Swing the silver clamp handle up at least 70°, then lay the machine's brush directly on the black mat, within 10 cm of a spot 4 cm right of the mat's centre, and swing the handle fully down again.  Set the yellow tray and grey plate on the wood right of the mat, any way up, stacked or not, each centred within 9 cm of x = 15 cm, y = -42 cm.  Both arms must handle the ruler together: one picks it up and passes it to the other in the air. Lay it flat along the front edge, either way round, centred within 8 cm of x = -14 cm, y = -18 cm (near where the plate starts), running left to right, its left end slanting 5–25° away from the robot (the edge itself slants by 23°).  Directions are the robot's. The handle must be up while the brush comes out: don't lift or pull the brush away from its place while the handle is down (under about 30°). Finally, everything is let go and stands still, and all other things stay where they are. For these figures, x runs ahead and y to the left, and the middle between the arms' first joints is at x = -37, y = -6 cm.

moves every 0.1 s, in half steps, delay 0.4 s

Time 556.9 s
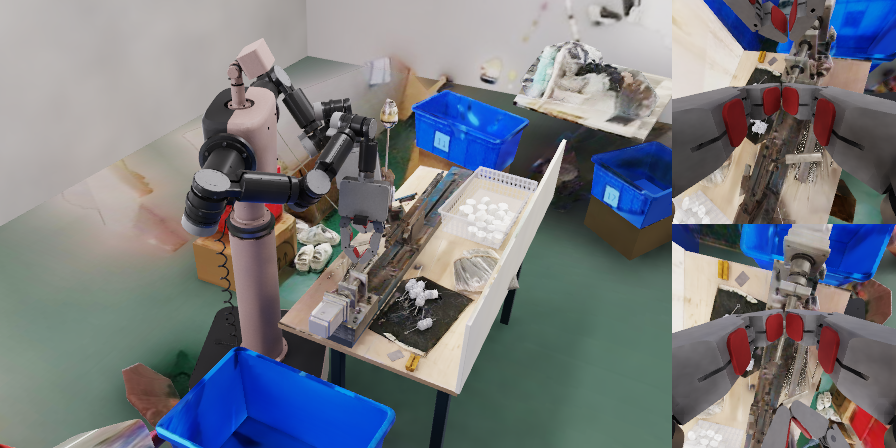C535 R518780608495598480404500527006e485700587 L525776639515579440406531517003e495737741

hold
L500500500500500500505
L500500500500500500505
L500500500500500500505
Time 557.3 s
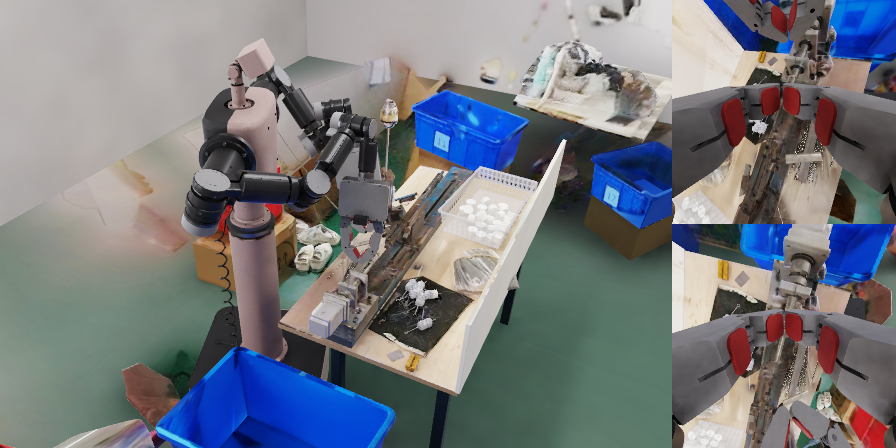C535 R518780608495598480404500527006e485700587 L525776639515579440406531517002e495737741

L500500500500500500505
L500500500500500500505
L500500500500500500505
L500500500500500500505
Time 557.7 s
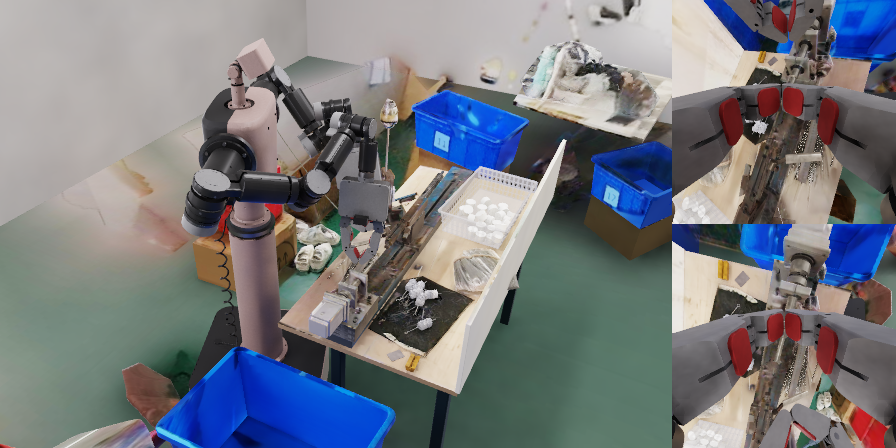C535 R518780608495598480404500527004e485700587 L526776639515579440406531517003e495737741

L500500500500500500505
hold
L500500500500500500505
L500500500500500500505
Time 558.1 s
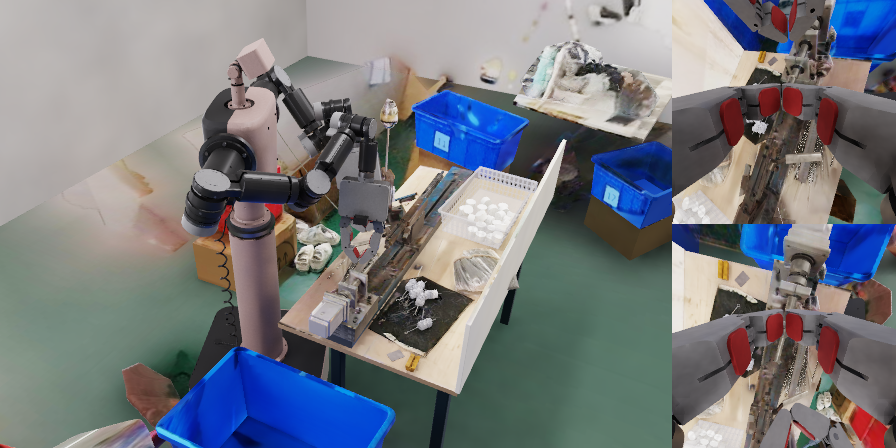C535 R518780608495598480404500527006e485700587 L526776639515579440406531517003e495737741

L500500500500500500505
L500500500500500500505
L500500500500500500505
L500500500500500500505
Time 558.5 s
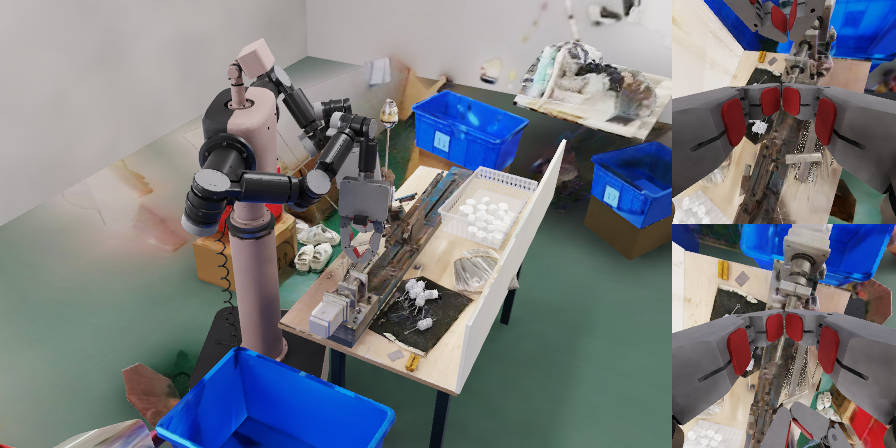C535 R518780608495598480404500527006e485700587 L526776639515579440406531517000e495737741

L500500500500500500505
L500500500500500500505
L500500500500500500505
L500500500500500500505
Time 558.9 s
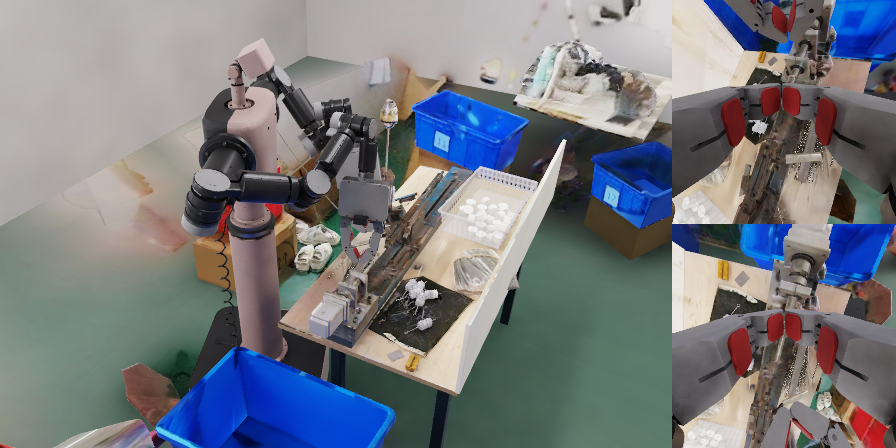C535 R518780608495598480404500527004e485700587 L526776639515579440406531517000e495737741

hold
L500500500500500500505
L500500500500500500505
L500500500500500500505
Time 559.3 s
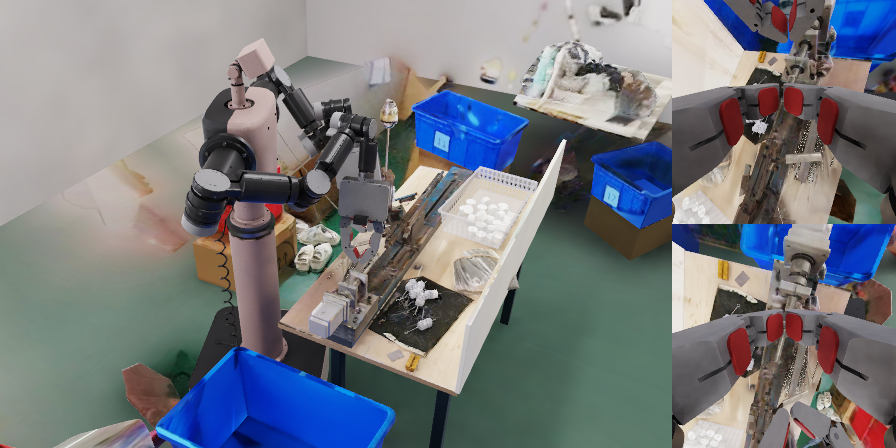C535 R518780608495598480404500527006e485700587 L526776639515579440406531517002e495737741

L500500500500500500505
L500500500500500500505
L500500500500500500505
L500500500500500500505
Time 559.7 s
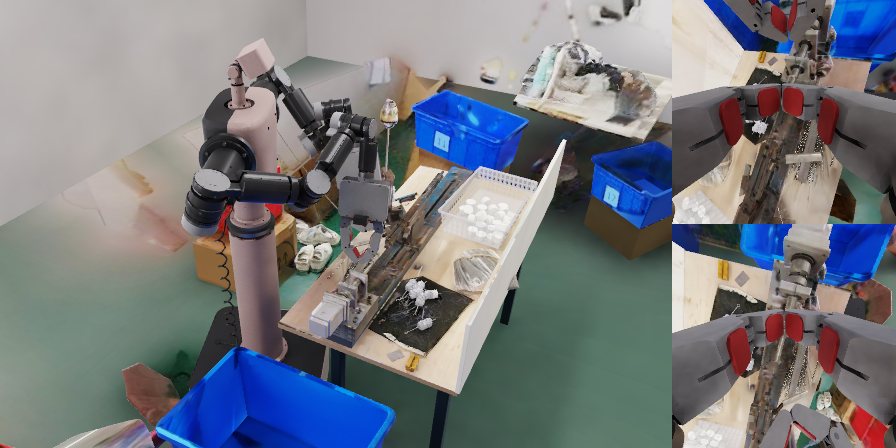C535 R518780608495598480404500527006e485700587 L526776639515579440406531517003e495737741

L500500500500500500505
hold
L500500500500500500505
L500500500500500500505
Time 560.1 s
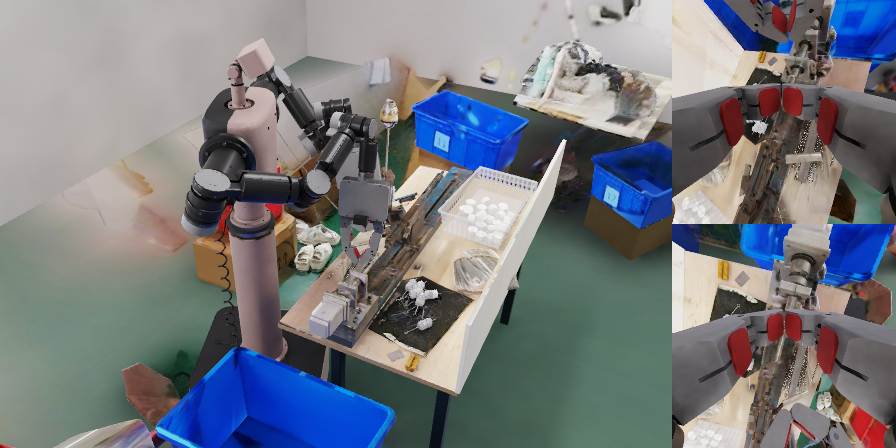C535 R518780608495598480404500527004e485700587 L526776639515579440406531517003e495737741

L500500500500500500505
L500500500500500500505
L500500500500500500505
L500500500500500500505
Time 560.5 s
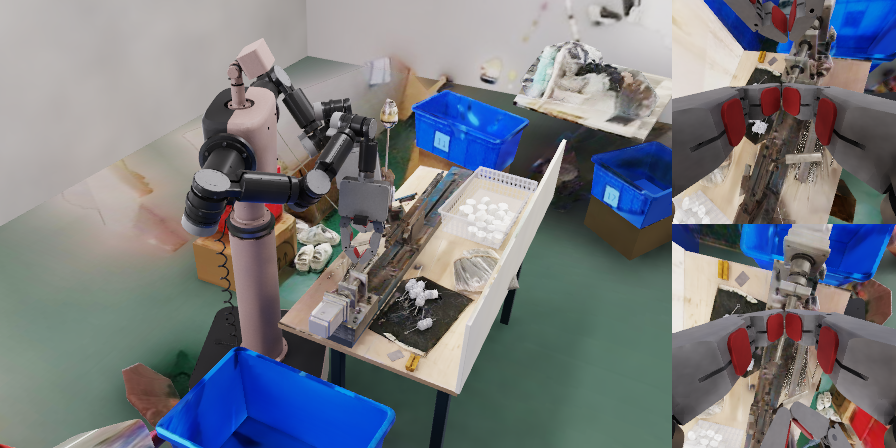C535 R518780608495598480404500527005e485700587 L526776639515579440406531517000e495737741

L500500500500500500505
L500500500500500500505
L500500500500500500505
L500500500500500500505
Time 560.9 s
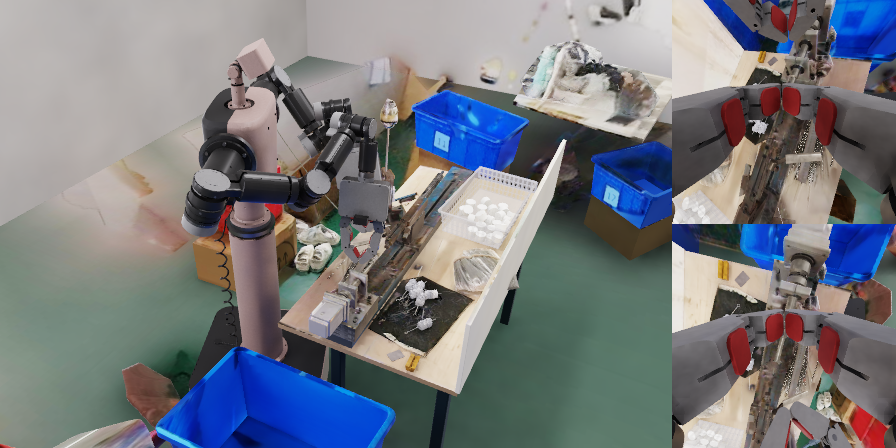C535 R518780608495598480404500527006e485700587 L526776639515579440406531517000e495737741

hold
L500500500500500500505
L500500500500500500505
L500500500500500500505
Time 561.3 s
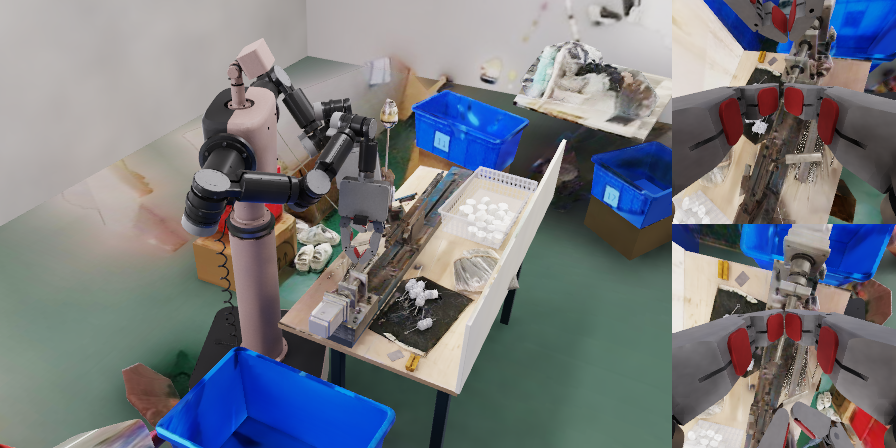C535 R518780608495598480404500527004e485700587 L526776639515579440406531517003e495737741

L500500500500500500505
L500500500500500500505
L500500500500500500505
L500500500500500500505
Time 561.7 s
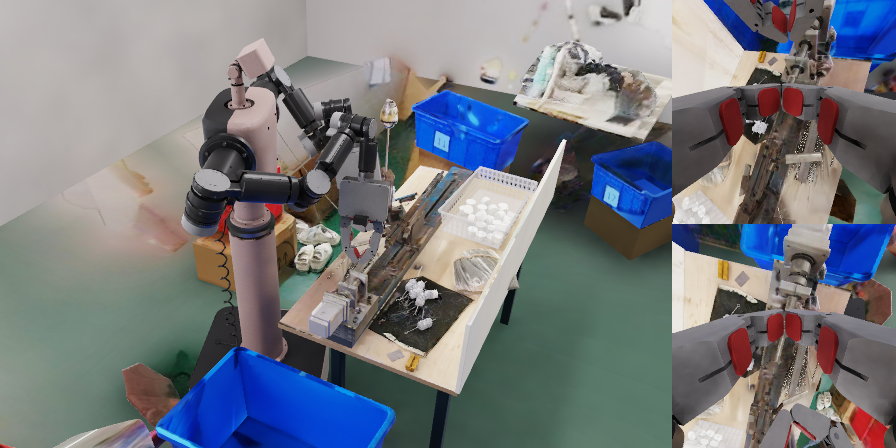C535 R518780608495598480404500527005e485700587 L526776639515579440406531517003e495737741

L500500500500500500505
hold
L500500500500500500505
L500500500500500500505
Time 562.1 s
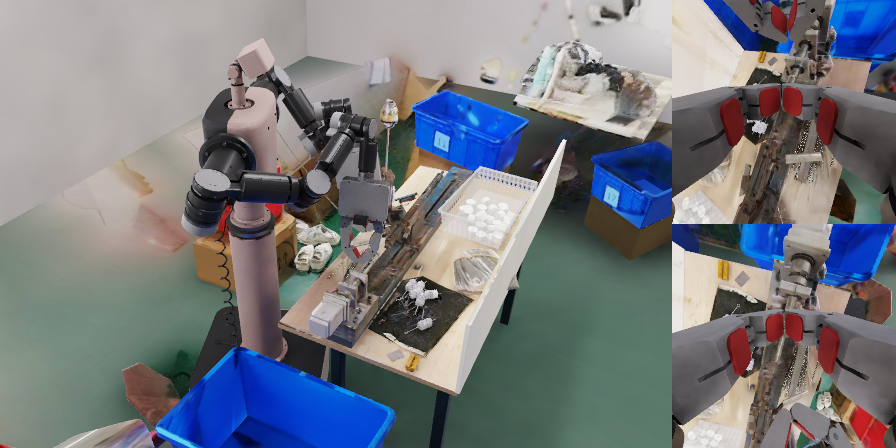C535 R518780608495598480404500527006e485700587 L526776639515579440406531517003e495737741

L500500500500500500505
L500500500500500500505
L500500500500500500505
L500500500500500500505
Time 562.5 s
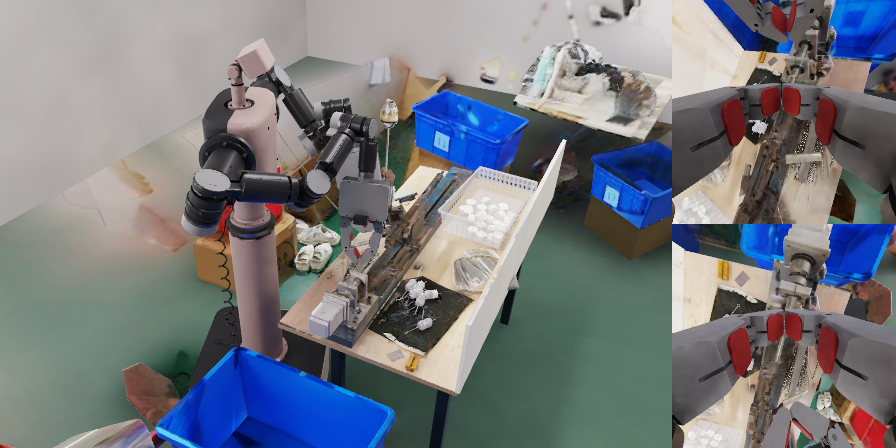C535 R518780608495598480404500527005e485700587 L526776639515579440406531517000e495737741

L500500500500500500505
L500500500500500500505
L500500500500500500505
L500500500500500500505
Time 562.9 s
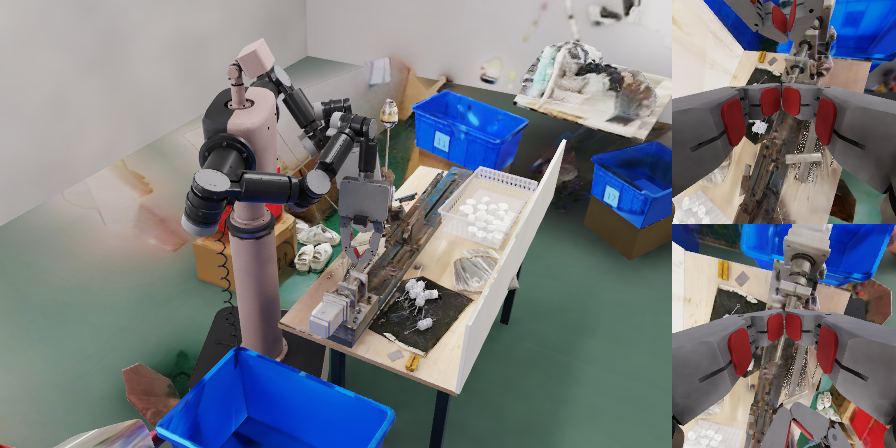C535 R518780608495598480404500527005e485700587 L526776639515579440406531517000e495737741

hold
L500500500500500500505
L500500500500500500505
L500500500500500500505
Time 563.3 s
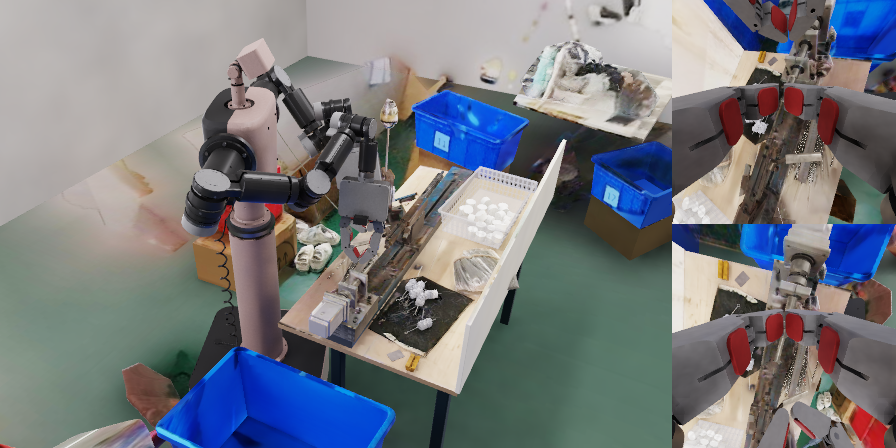C535 R518780608495598480404500527006e485700587 L526776639515579440406531517003e495737741

L500500500500500500505
L500500500500500500505
L500500500500500500505
L500500500500500500505
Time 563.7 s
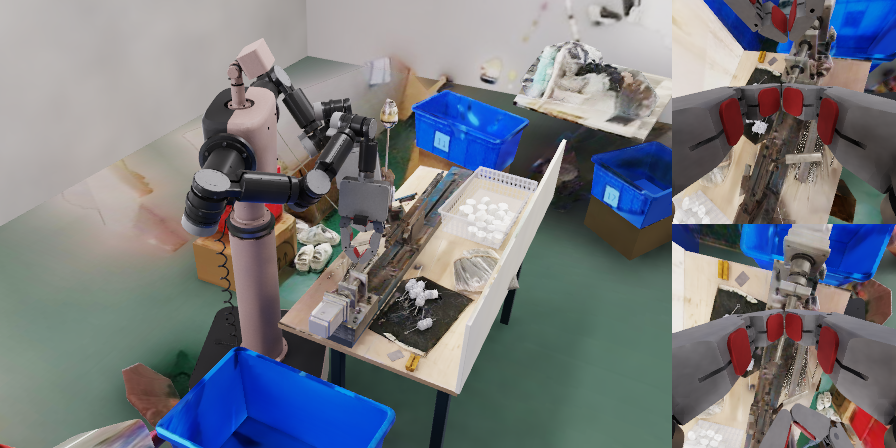C535 R518780608495598480404500527005e485700587 L526776639515579440406531517003e495737741

L500500500500500500505
hold
L500500500500500500505
L500500500500500500505
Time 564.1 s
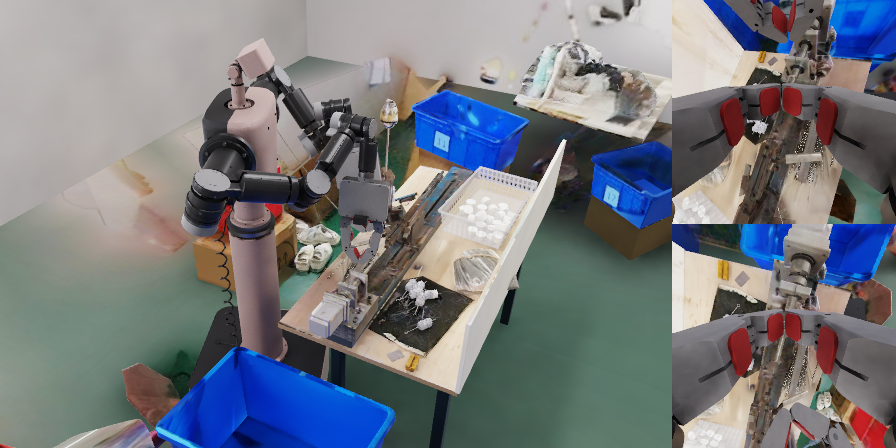C535 R518780608495598480404500527004e485700587 L526776639515579440406531517003e495737741

L500500500500500500505
L500500500500500500505
L500500500500500500505
L500500500500500500505
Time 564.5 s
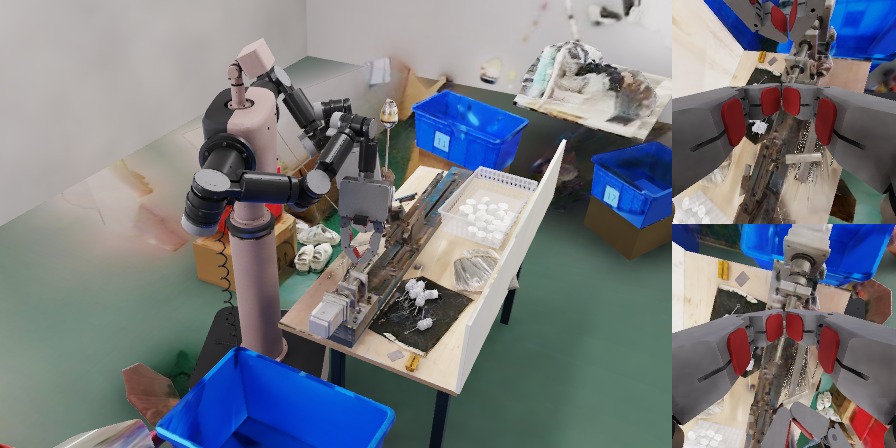C535 R518780608495598480404500527006e485700587 L526776639515579440406531517000e495737741

L500500500500500500505
L500500500500500500505
L500500500500500500505
L500500500500500500505
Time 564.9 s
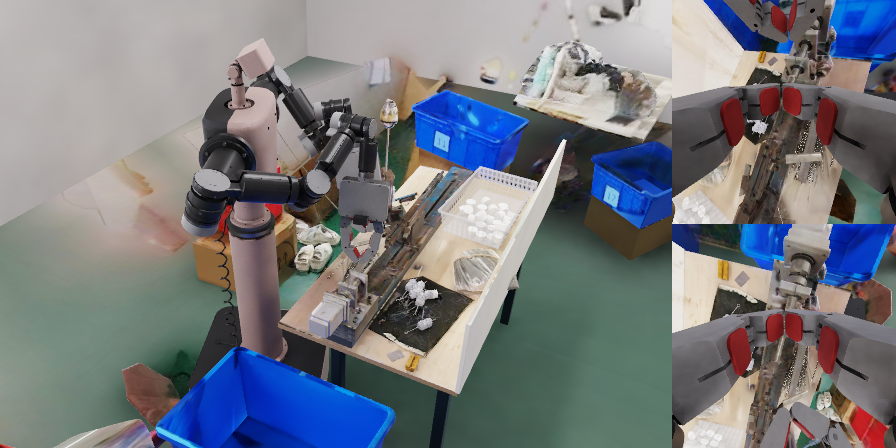C535 R518780608495598480404500527006e485700587 L526776639515579440406531517000e495737741

L500500500500500500505
L500500500500500500505
L500500500500500500505
L500500500500500500505
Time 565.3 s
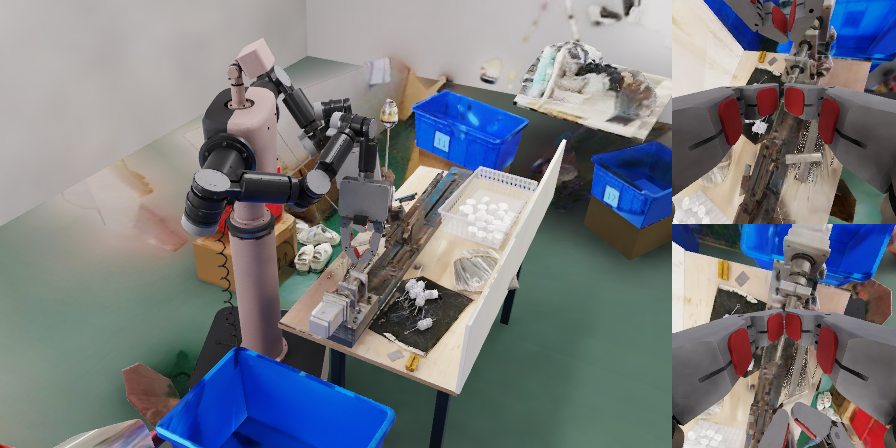C535 R518780608495598480404500527004e485700587 L526776639515579440406531517003e495737741

L500500500500500500505
L500500500500500500505
L500500500500500500505
L500500500500500500505
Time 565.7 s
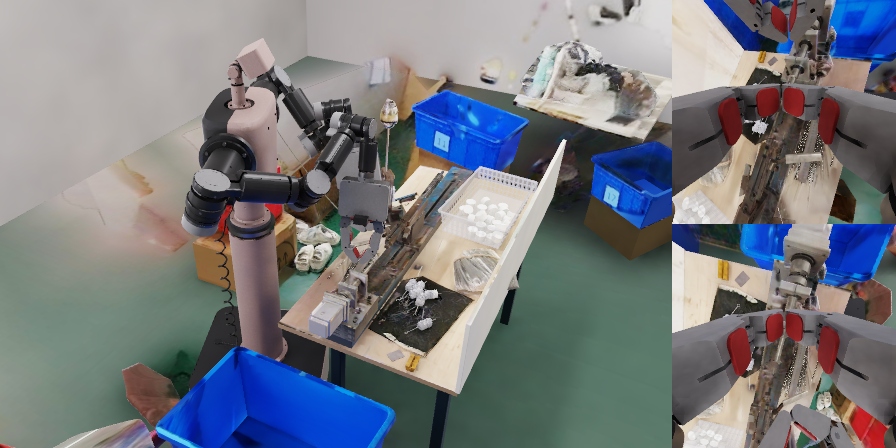C535 R518780608495598480404500527006e485700587 L526776639515579440406531517003e495737741

L500500500500500500505
hold
L500500500500500500505
L500500500500500500505
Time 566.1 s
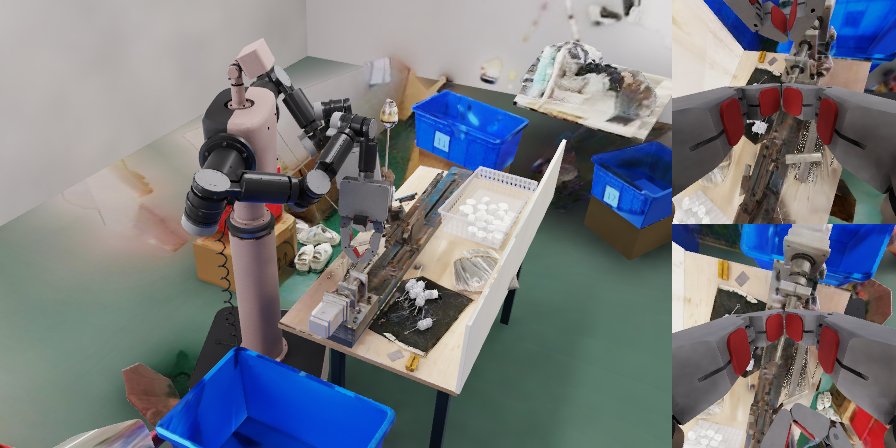C535 R518780608495598480404500527006e485700587 L526776639515579440406531517003e495737741

L500500500500500500505
L500500500500500500505
L500500500500500500505
L500500500500500500505
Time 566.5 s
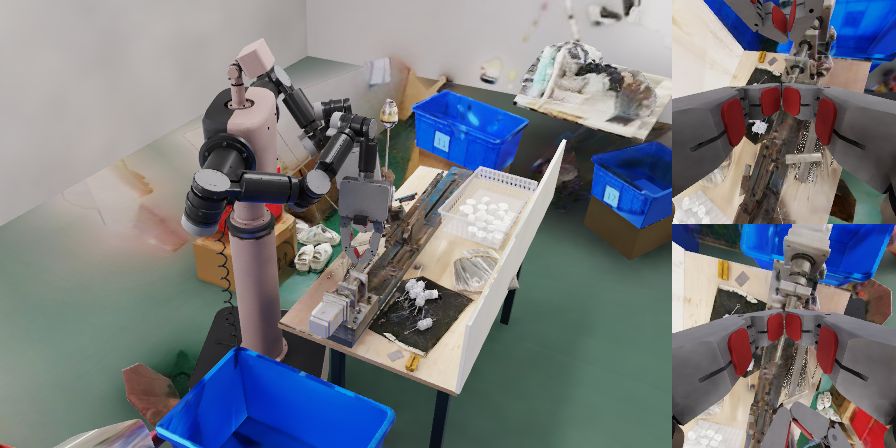C535 R518780608495598480404500527004e485700587 L526776639515579440406531517000e495737741

L500500500500500500505
L500500500500500500505
L500500500500500500505
L500500500500500500505
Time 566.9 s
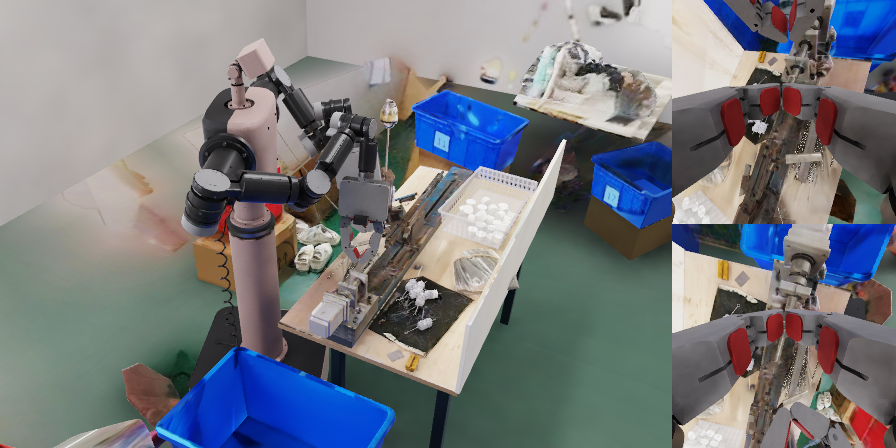C535 R518780608495598480404500527006e485700587 L526776639515579440406531517000e495737741

hold
L500500500500500500505
L500500500500500500505
L500500500500500500505
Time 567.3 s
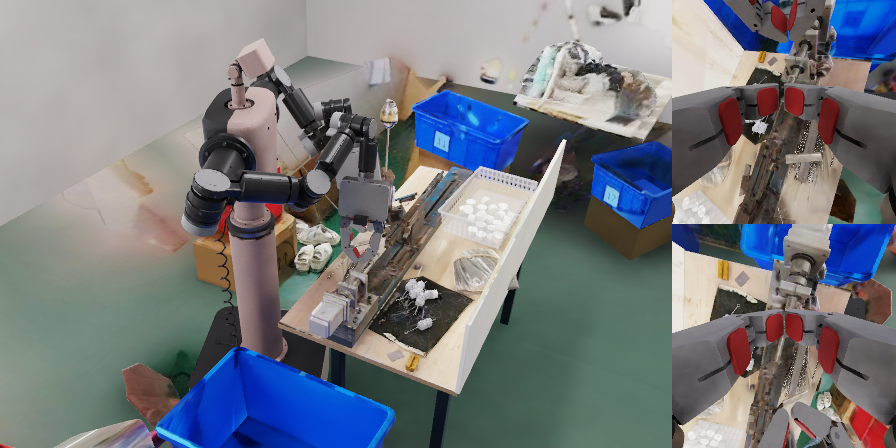C535 R518780608495598480404500527006e485700587 L526776639515579440406531517003e495737741

L500500500500500500505
L500500500500500500505
L500500500500500500505
L500500500500500500505
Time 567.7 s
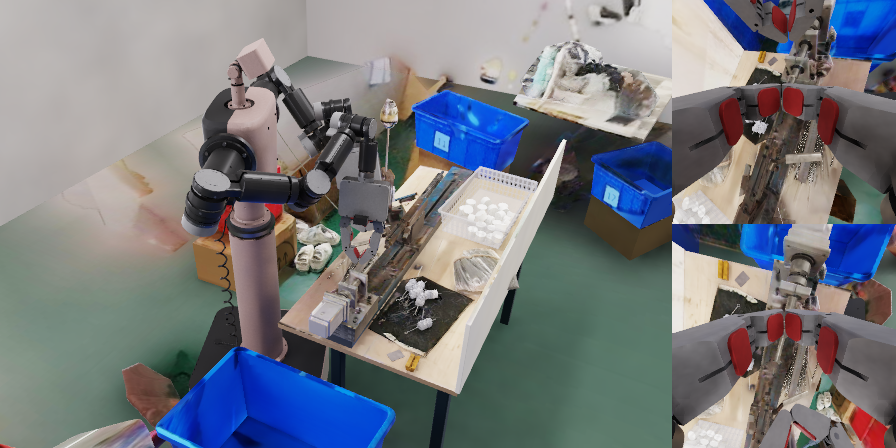C535 R518780608495598480404500527004e485700587 L526776639515579440406531517003e495737741

L500500500500500500505
hold
L500500500500500500505
L500500500500500500505
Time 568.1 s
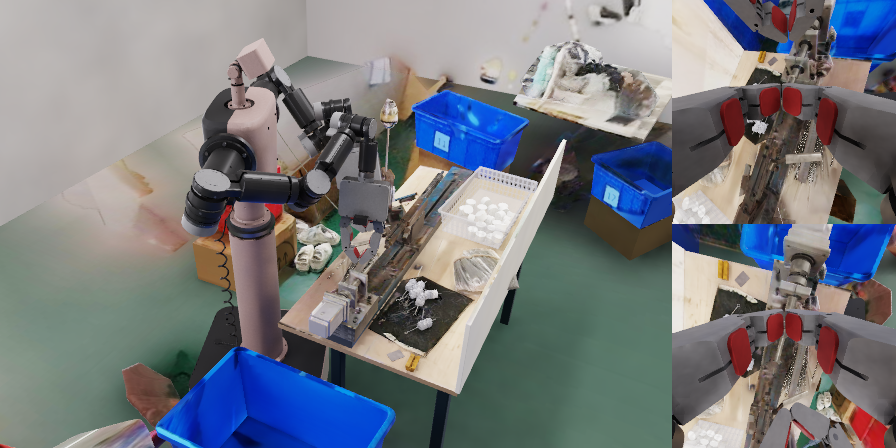C535 R518780608495598480404500527005e485700587 L526776639515579440406531517003e495737741

L500500500500500500505
L500500500500500500505
L500500500500500500505
L500500500500500500505
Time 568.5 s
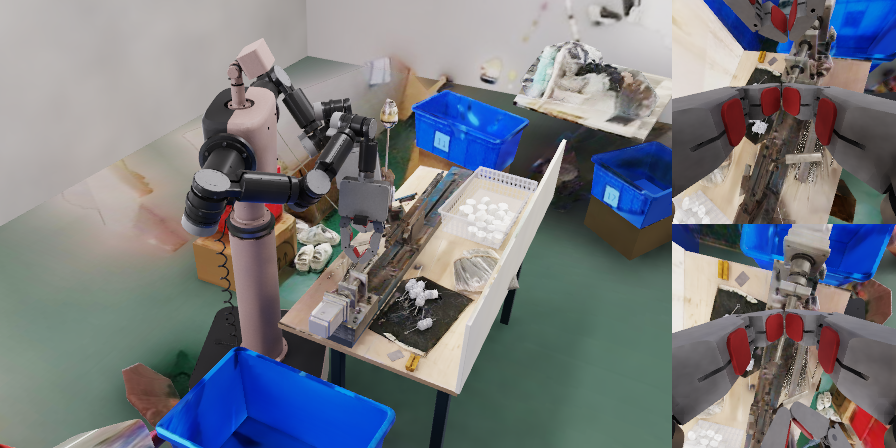C535 R518780608495598480404500527006e485700587 L526776639515579440406531517000e495737741

L500500500500500500505
L500500500500500500505
L500500500500500500505
L500500500500500500505
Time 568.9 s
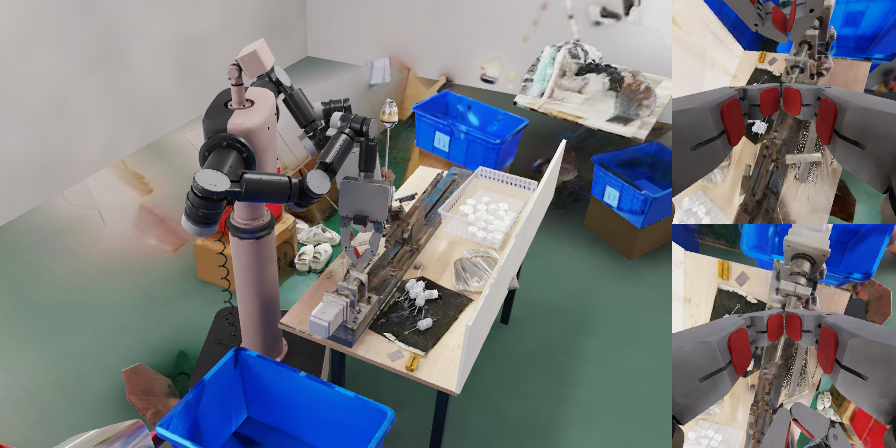C535 R518780608495598480404500527004e485700587 L526776639515579440406531517000e495737741

L500500500500500500505
L500500500500500500505
L500500500500500500505
L500500500500500500505
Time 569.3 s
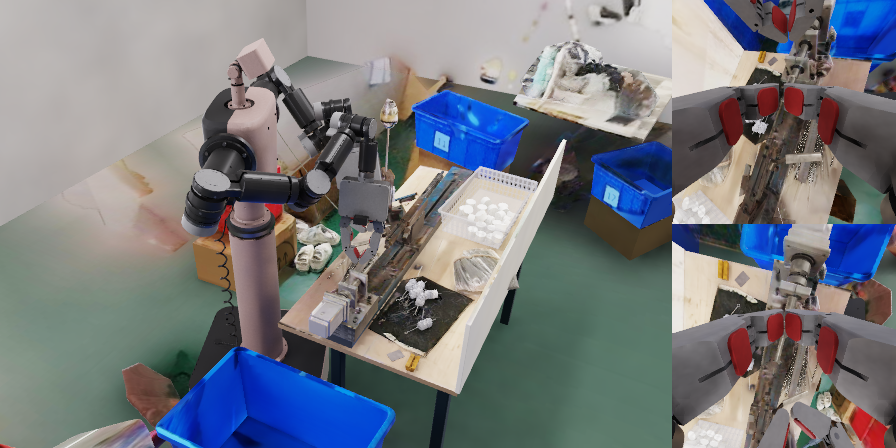C535 R518780608495598480404500527005e485700587 L526776639515579440406531517003e495737741

L500500500500500500505
L500500500500500500505
L500500500500500500505
L500500500500500500505
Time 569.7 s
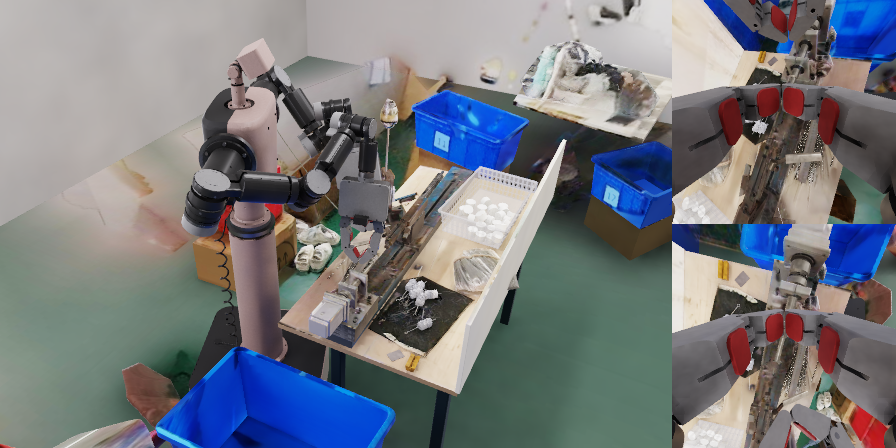C535 R518780608495598480404500527006e485700587 L526776639515579440406531517003e495737741

L500500500500500500505
hold
L500500500500500500505
L500500500500500500505
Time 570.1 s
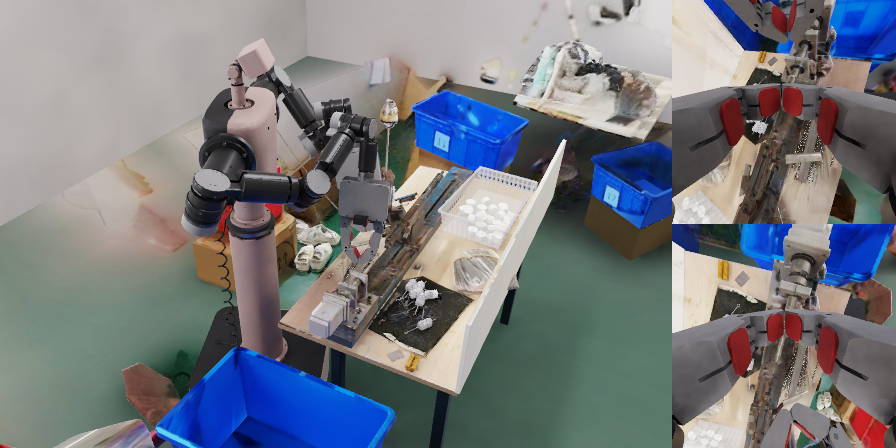C535 R518780608495598480404500527005e485700587 L526776639515579440406531517003e495737741

L500500500500500500505
L500500500500500500505
L500500500500500500505
L500500500500500500505
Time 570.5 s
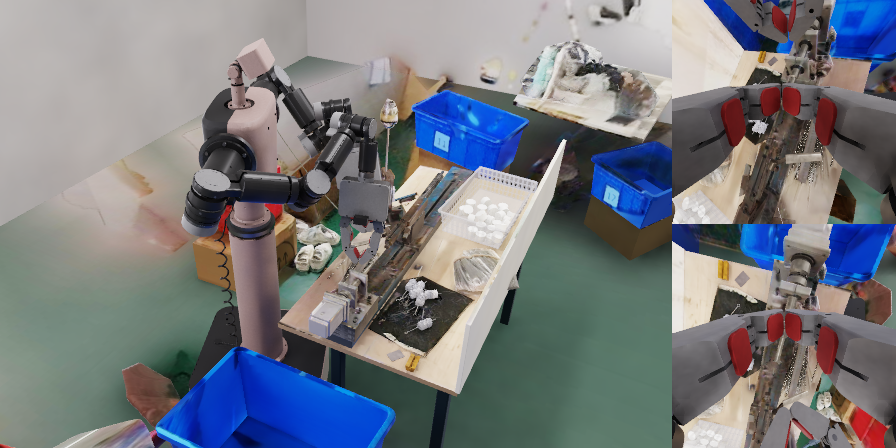C535 R518780608495598480404500527005e485700587 L526776639515579440406531517000e495737741

L500500500500500500505
L500500500500500500505
L500500500500500500505
L500500500500500500505
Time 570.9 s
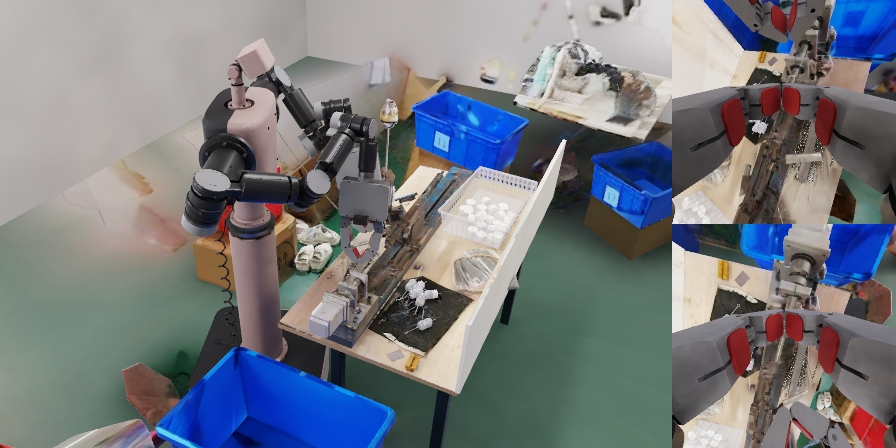C535 R518780608495598480404500527006e485700587 L526776639515579440406531517000e495737741

hold
L500500500500500500505
L500500500500500500505
L500500500500500500505
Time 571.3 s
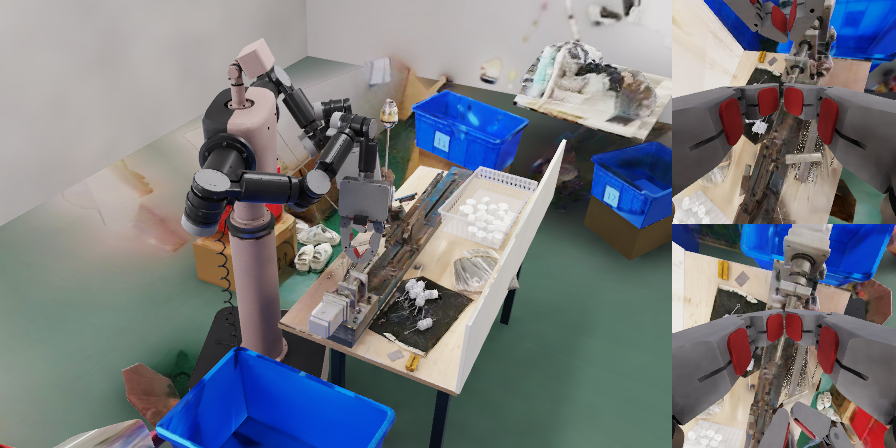C535 R518780608495598480404500527005e485700587 L526776639515579440406531517002e495737741

L500500500500500500505
L500500500500500500505
L500500500500500500505
L500500500500500500505
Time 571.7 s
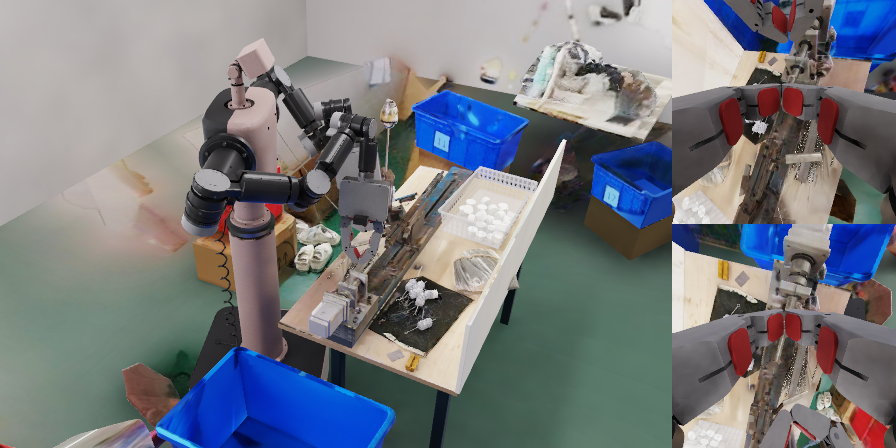C535 R518780608495598480404500527004e485700587 L526776639515579440406531517003e495737741

L500500500500500500505
L500500500500500500505
L500500500500500500505
hold
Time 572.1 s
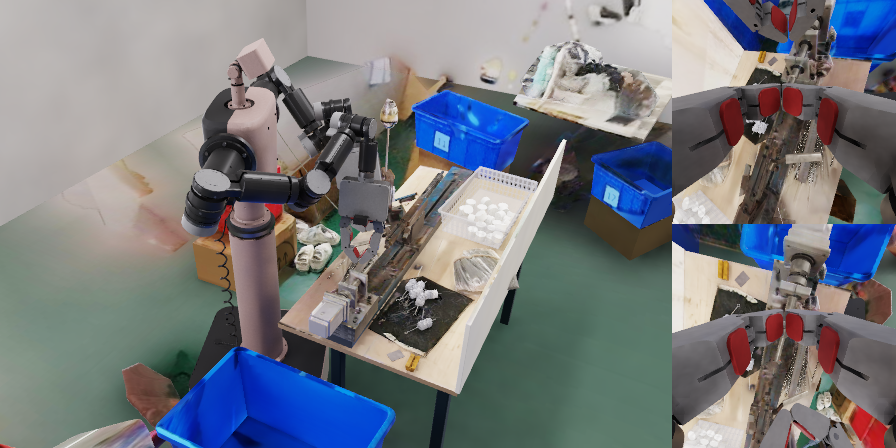C535 R518780608495598480404500527006e485700587 L526776639515579440406531517003e495737741

L500500500500500500505
L500500500500500500505
L500500500500500500505
L500500500500500500505
